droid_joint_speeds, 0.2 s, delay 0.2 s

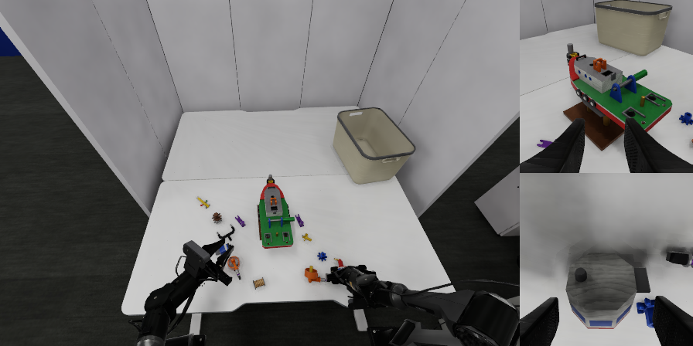R joints 36 83 -16 -83 18 -64, 222 -220 44, 51 1 -86, -1 100 0, 71. L joints 9 48 -17 -96 47 113, 241 179 257, 74 -62 -25, -64 -77 -1, 30. Camera -45 70 929, 65 0 -76, -3 -100 -3

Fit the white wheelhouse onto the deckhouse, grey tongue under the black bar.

[-0.01, 0.00, 0.00, -0.03, -0.01, 0.03, 0.28, 0.00, 0.00, 0.00, 0.00, 0.00, 0.00, 0.69]
